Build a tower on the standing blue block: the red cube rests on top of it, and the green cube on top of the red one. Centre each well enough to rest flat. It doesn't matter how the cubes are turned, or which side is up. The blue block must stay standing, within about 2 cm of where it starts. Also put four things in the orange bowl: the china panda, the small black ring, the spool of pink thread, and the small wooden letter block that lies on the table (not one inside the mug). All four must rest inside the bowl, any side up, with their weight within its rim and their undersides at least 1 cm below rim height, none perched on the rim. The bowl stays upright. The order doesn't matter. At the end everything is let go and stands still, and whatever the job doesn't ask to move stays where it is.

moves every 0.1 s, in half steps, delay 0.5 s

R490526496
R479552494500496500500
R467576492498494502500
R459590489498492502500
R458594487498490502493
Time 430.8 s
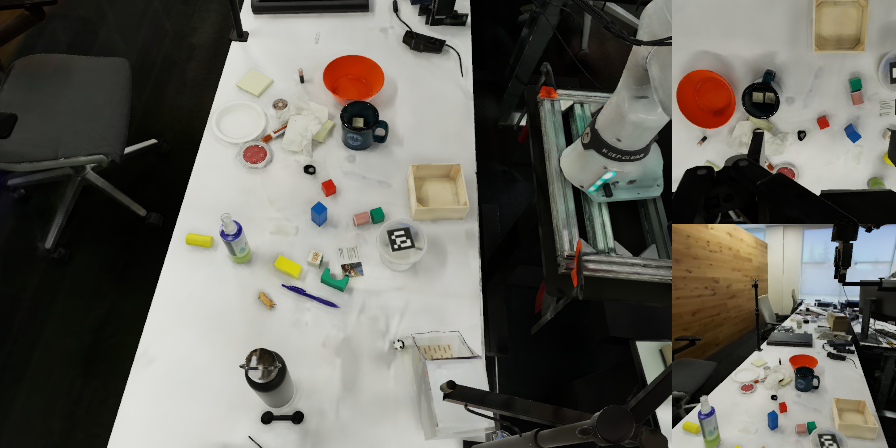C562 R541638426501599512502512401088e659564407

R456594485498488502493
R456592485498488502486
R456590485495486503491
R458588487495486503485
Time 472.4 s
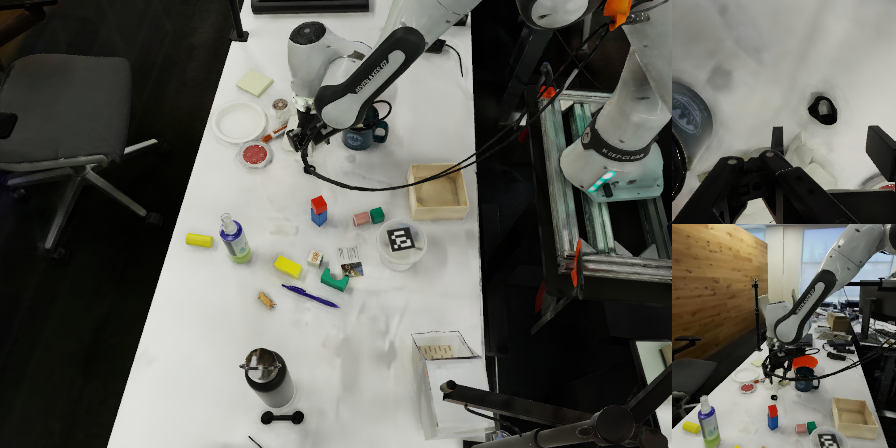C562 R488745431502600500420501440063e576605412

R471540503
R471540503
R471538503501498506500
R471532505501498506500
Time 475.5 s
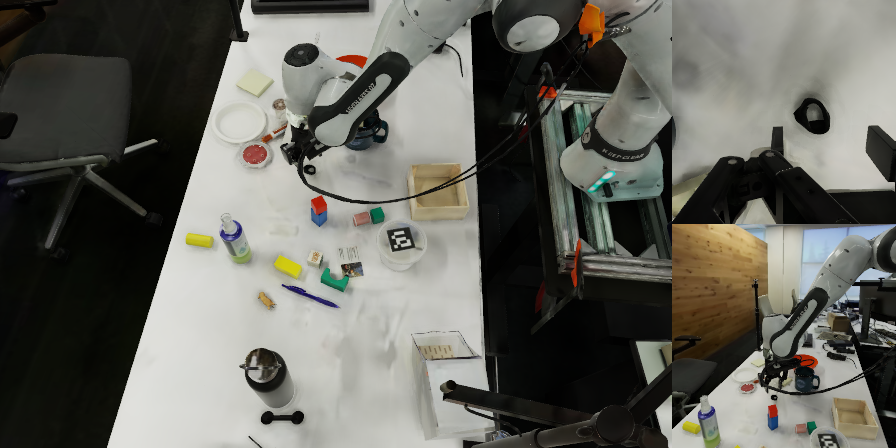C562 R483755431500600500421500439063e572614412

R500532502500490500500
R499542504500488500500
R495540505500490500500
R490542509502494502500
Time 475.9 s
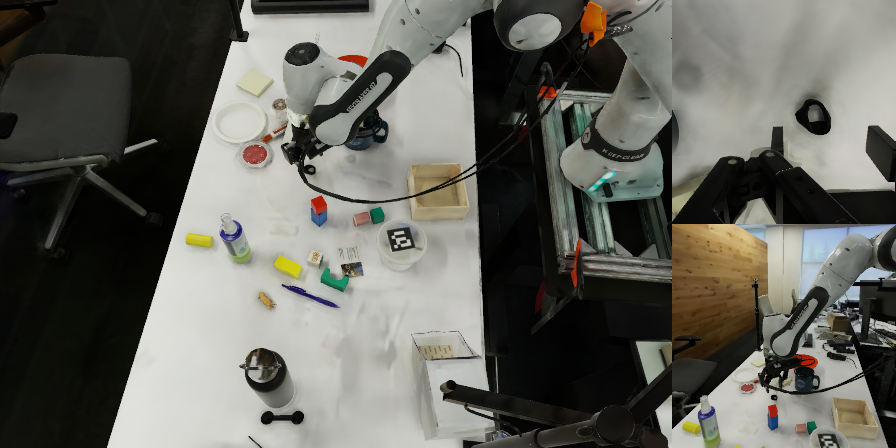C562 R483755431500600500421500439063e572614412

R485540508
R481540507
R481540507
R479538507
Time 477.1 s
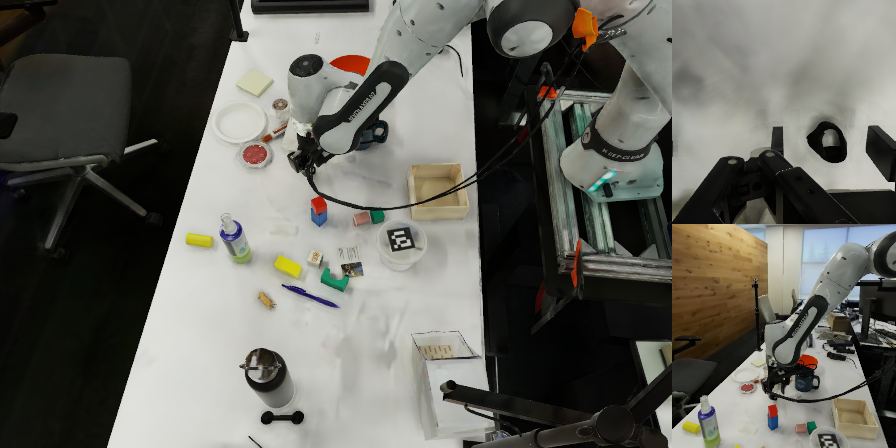C562 R486763430502600499425501434063e570618413

R491508503502498500460
R496502501500500500460
R500496502500500500460
R502494500500500498460
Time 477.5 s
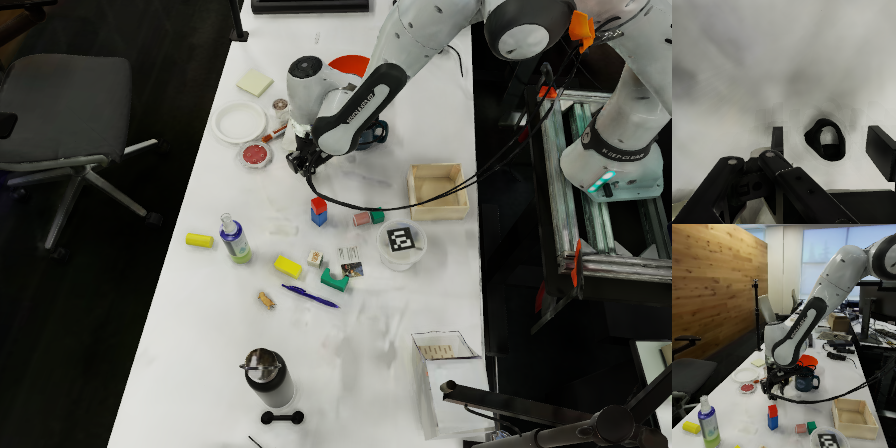C562 R485764431501600500425500434063e570620413

R504494501500500498468
R506496499500500498469
R507496497500500498469
R507496497
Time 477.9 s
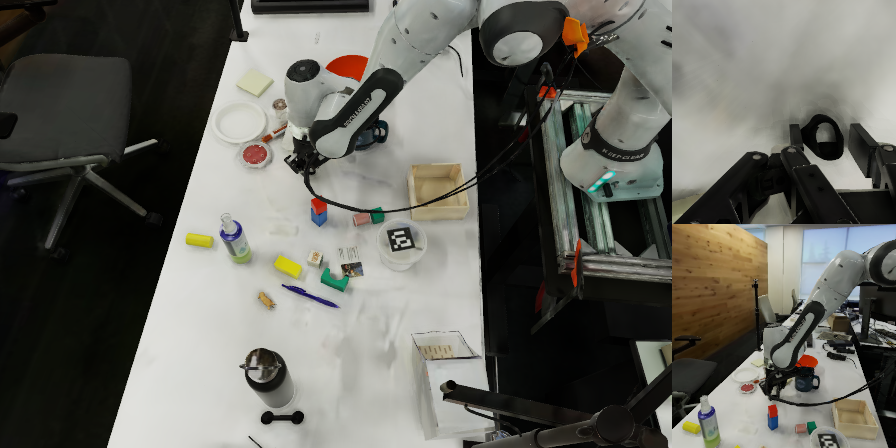C562 R483766431500600500425500434036e569623413

R507496497
R506496499
R508496499
R508496499
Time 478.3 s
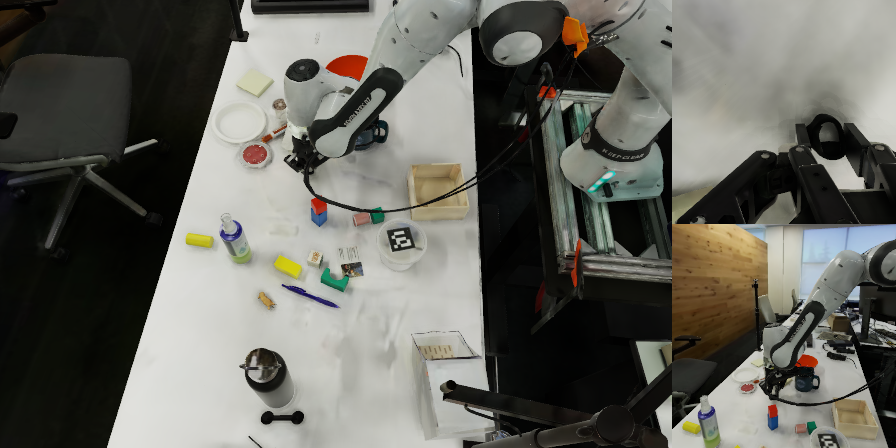C562 R483766431500600500425500434031e569623414

R508496499
R506496499
R506496499
R504496499
R504496501
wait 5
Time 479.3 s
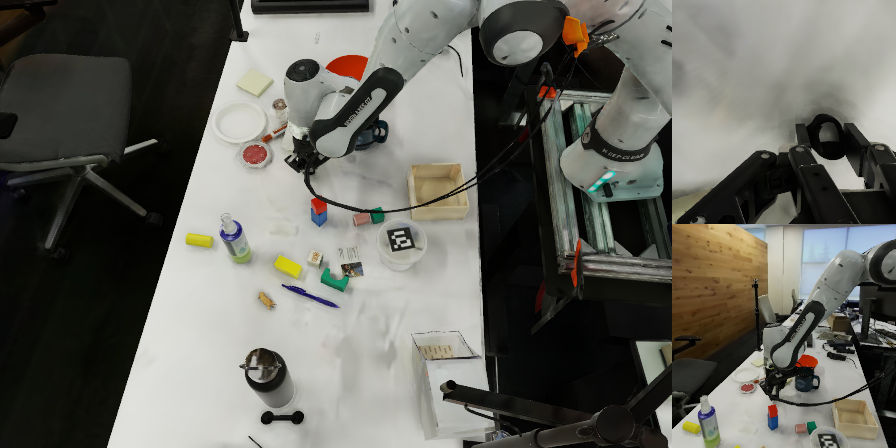C562 R483766431500600500425500434031e569622414

hold
R498470500
R500438502
R504400515500494500490
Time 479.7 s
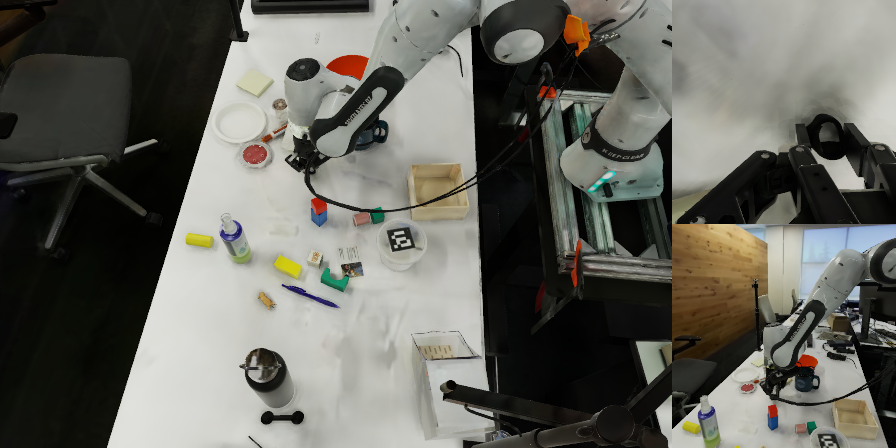C562 R484765431501600500425500434031e570621414

R511370528500490500490
R522374550500484500490
R533388568498478500490
R541420582498476500490
R542448588498474500490
R538472586498474500490
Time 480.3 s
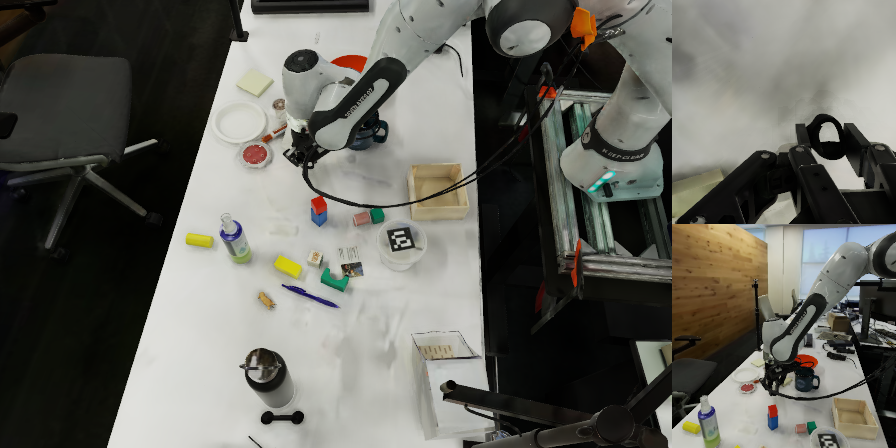C562 R482755433500600501426501433031e572615414

R533484583498474500490
R528492578498474500490
R524496577496474501490
R522500577496472501490
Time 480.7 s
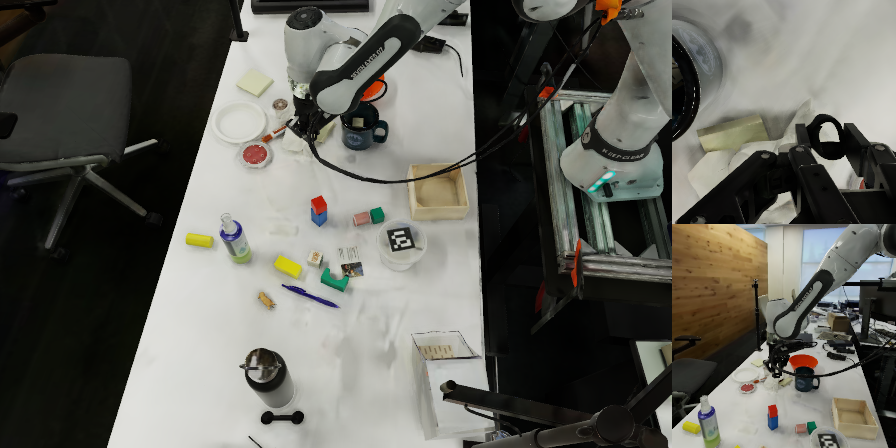C562 R487740444500600501432501427031e577604418

R519504578496472501490
R519506580498472502490
R517510580497474504490
R515516582497474504490
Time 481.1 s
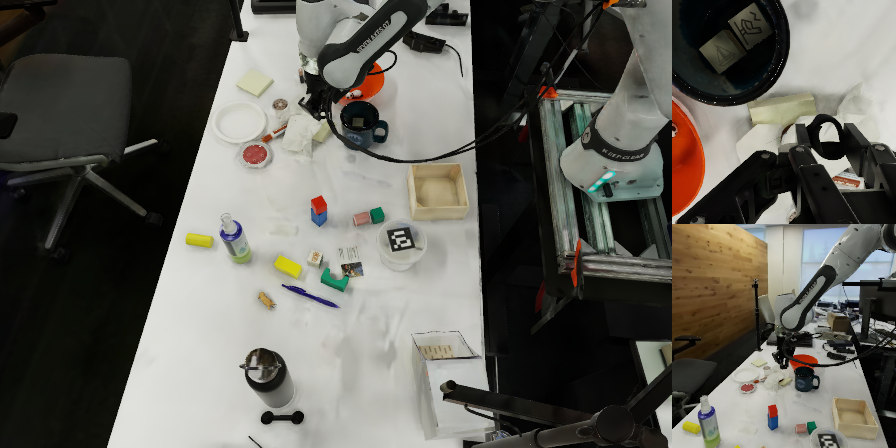C562 R492738456501600502439502421031e580601423

R513520581497474504490
R510528583497474504490
R506534584497474504490
R500544585497474504490
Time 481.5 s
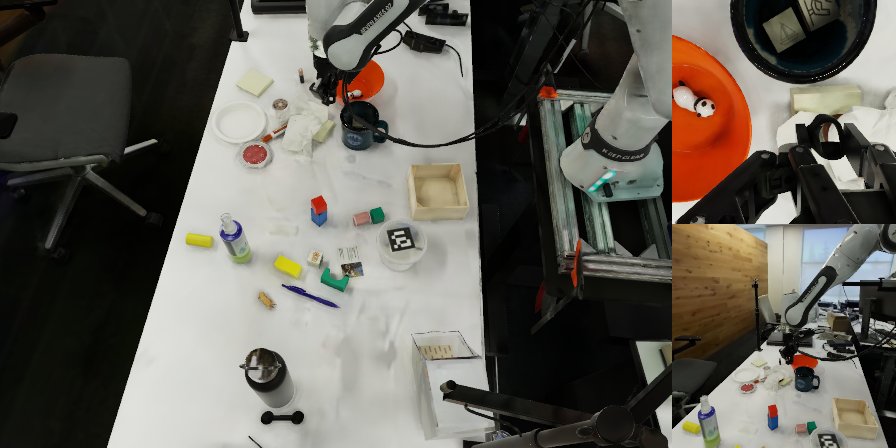C562 R497738471502600501449502414031e582601430

R496550586499474504490
R492562584499476504490
R490570582499478506490
R482558558499484506490
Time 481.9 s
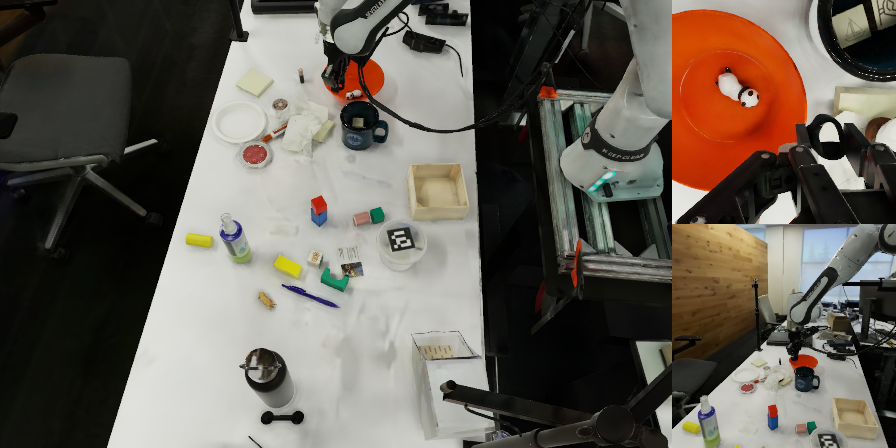C562 R503739482502600501458502409031e584602437

R478562547499484506490
R473562538499486506490
R472564534501486508490
R473552530501488508490
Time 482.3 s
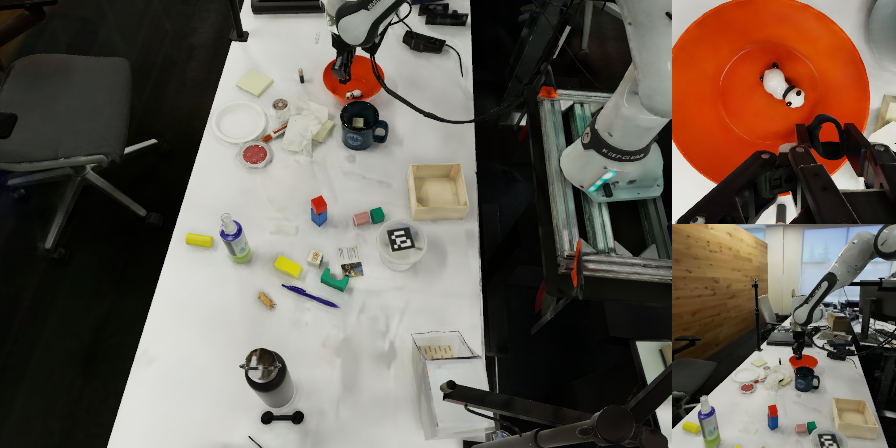C562 R508745494503600501467502406031e584606443

R471550526501490508490
R470546523503492509490
R468544521503494509490
R468544519503494509490
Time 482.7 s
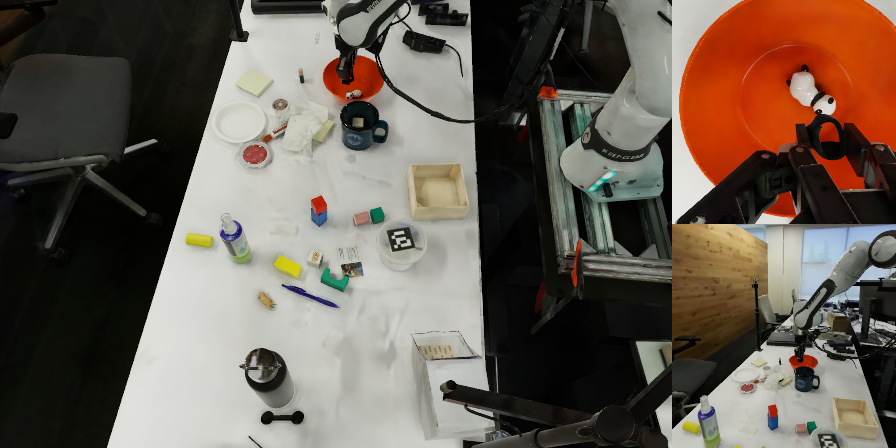C562 R509751498504600500472501404031e583612447

R468542519502494511490
R470542519502494511490
R470540519502494511490
R472538520503494509490
